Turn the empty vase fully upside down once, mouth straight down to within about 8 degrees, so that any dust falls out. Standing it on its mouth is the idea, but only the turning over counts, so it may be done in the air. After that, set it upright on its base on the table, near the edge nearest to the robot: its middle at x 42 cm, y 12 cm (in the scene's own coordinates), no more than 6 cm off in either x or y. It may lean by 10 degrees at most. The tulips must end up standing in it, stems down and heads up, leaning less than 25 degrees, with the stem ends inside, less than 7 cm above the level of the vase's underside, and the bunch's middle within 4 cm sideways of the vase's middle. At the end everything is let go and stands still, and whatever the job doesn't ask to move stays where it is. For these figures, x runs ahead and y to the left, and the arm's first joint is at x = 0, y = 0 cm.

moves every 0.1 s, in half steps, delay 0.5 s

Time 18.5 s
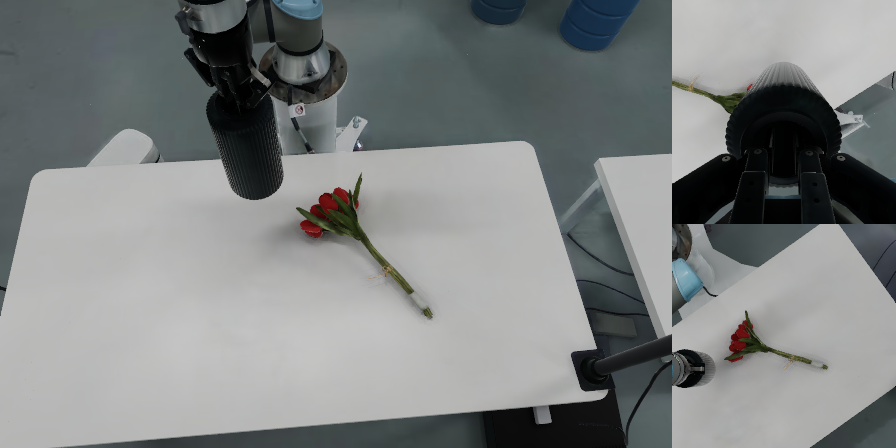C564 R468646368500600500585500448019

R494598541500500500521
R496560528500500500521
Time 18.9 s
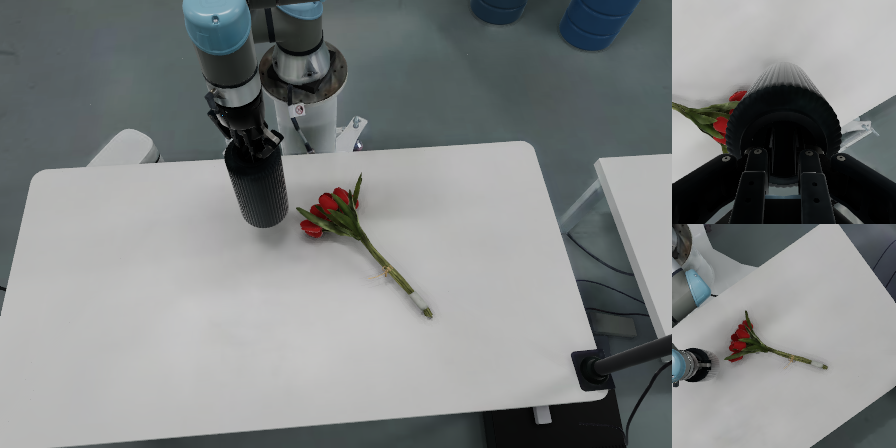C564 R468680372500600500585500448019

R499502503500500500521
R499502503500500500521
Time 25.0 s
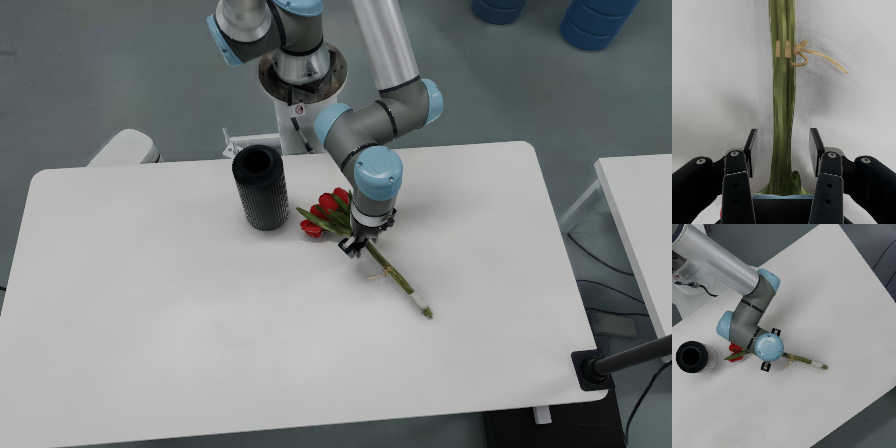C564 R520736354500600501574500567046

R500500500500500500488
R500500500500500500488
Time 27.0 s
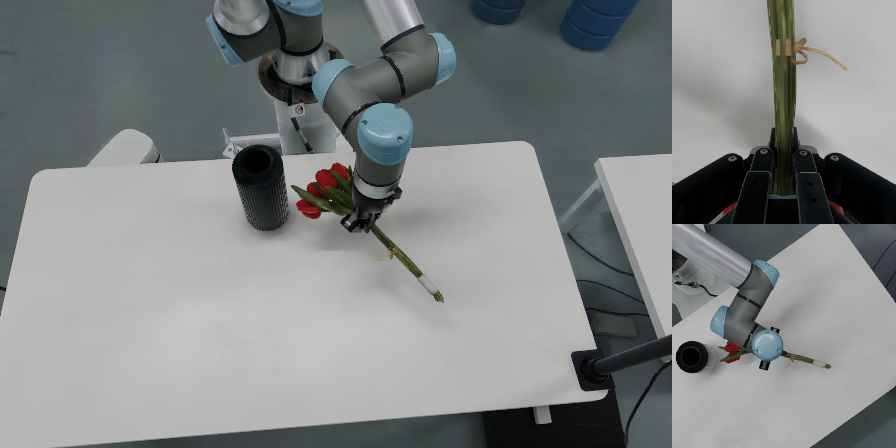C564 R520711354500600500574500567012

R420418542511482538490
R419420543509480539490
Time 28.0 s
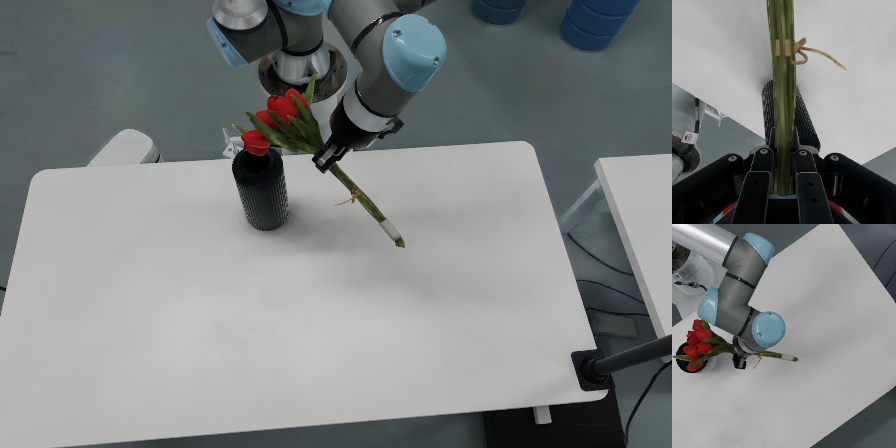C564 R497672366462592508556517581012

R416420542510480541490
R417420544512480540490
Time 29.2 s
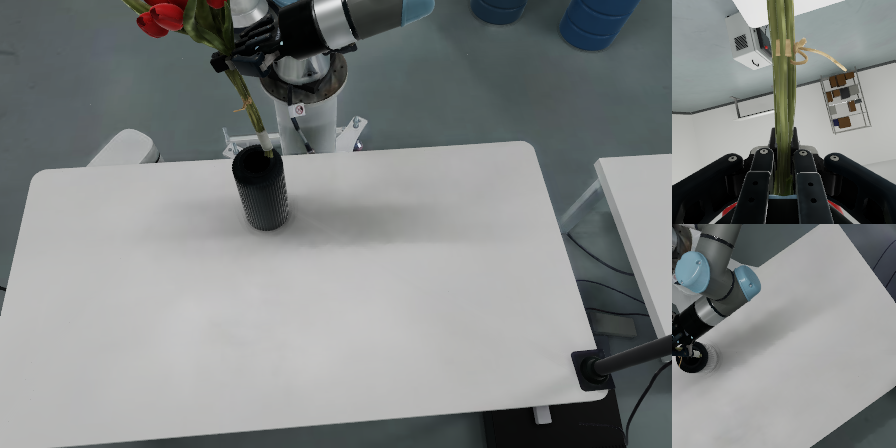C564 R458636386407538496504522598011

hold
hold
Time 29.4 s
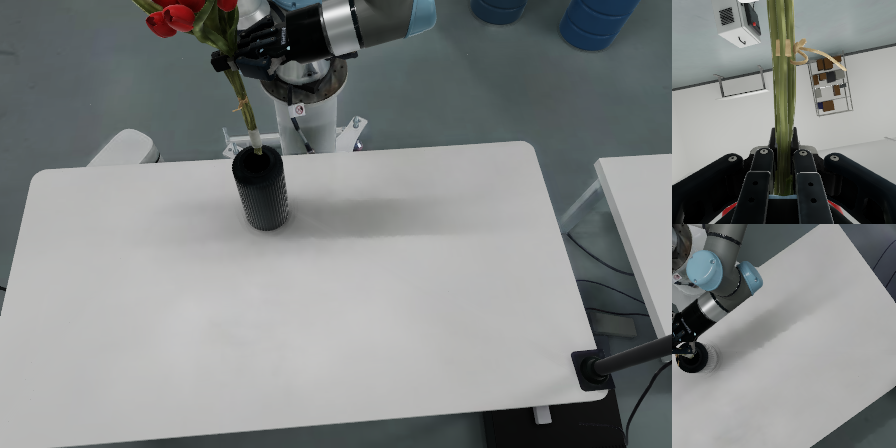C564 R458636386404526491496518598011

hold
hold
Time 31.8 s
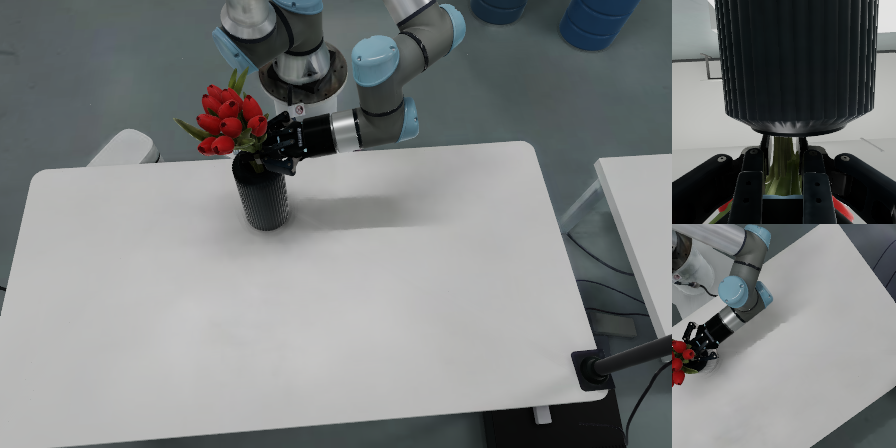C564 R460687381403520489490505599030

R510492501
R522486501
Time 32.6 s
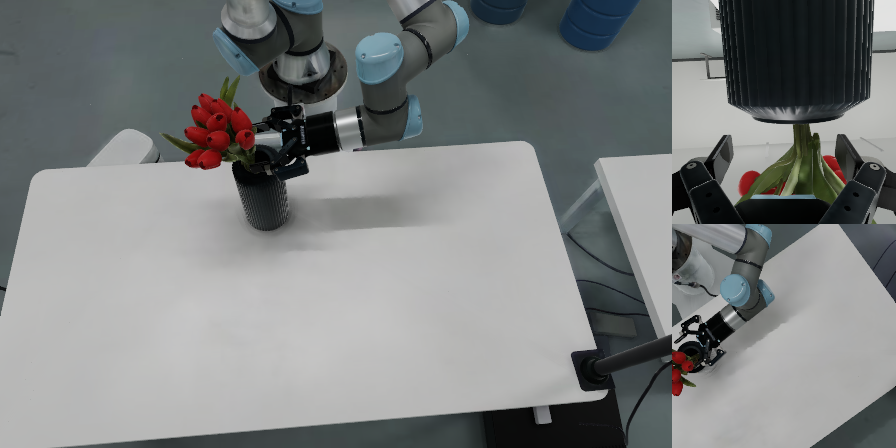C564 R463685381402519489490504599087

R562460507
R544472504
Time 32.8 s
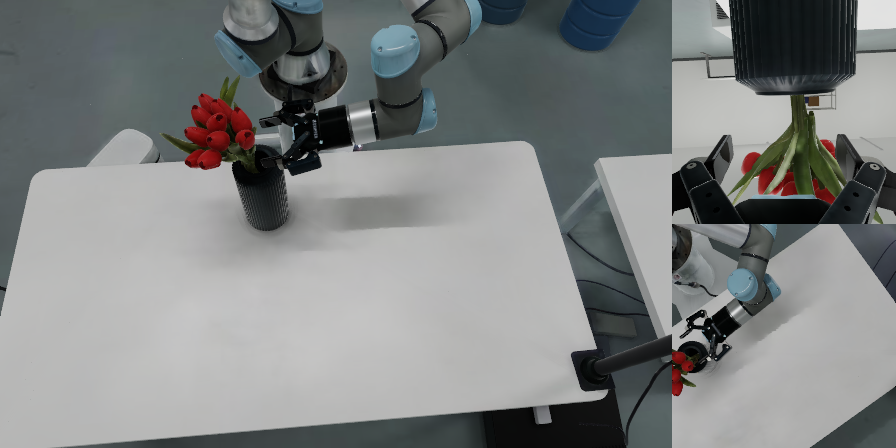C564 R469681382402519489490504599087

R520488502
R509494499
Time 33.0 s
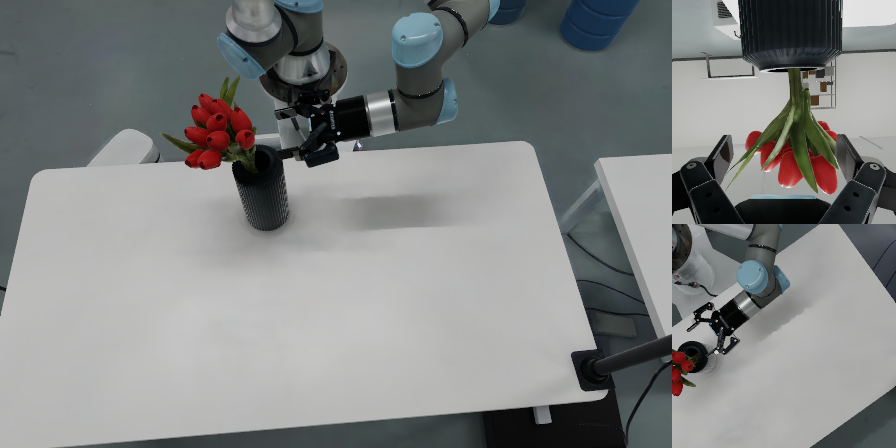C564 R477675383403519489490505599087

hold
hold
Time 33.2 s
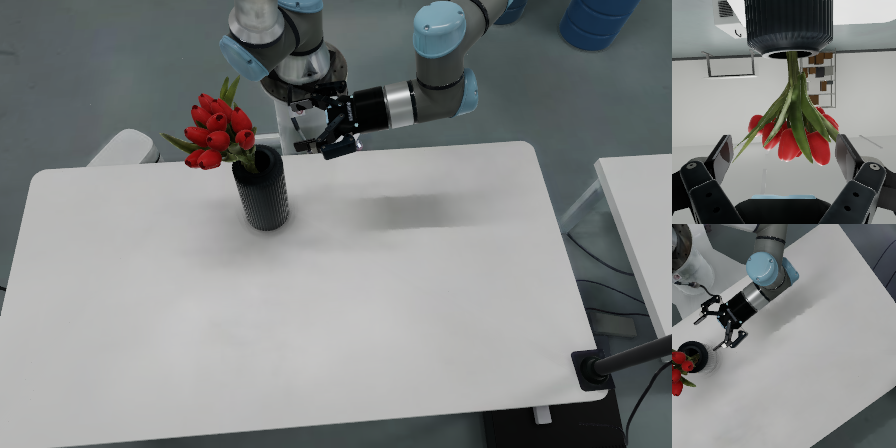C564 R484670383403519489490505599087

hold
hold
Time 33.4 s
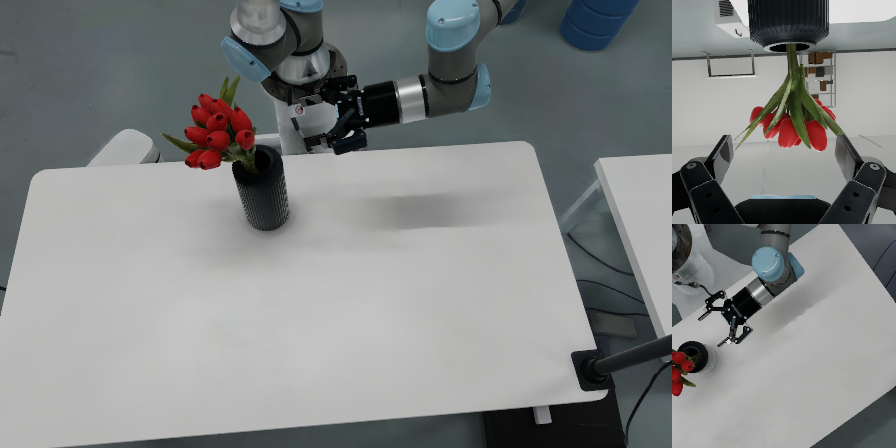C564 R487668384403519489490505599087

hold
hold
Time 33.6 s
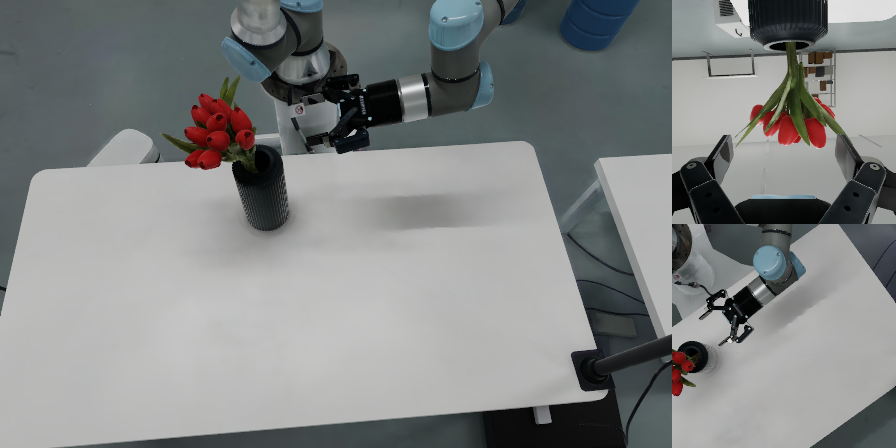C564 R488668384403519489490505599087

hold
hold
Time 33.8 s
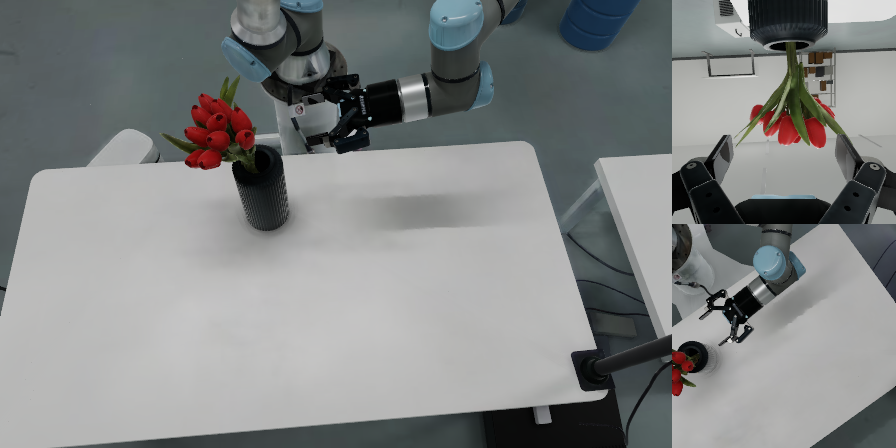C564 R488668384403519489490505599087

hold
hold
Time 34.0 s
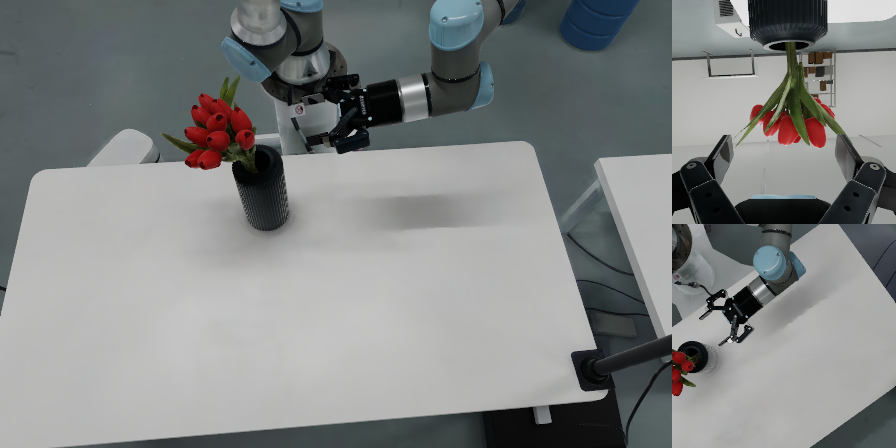C564 R488668384403519489490505599087

hold
hold
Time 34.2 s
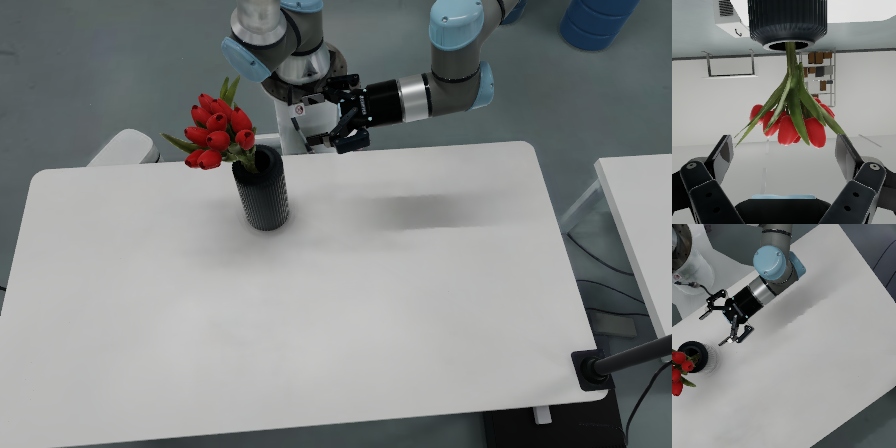C564 R488668384403519489490505599087

done
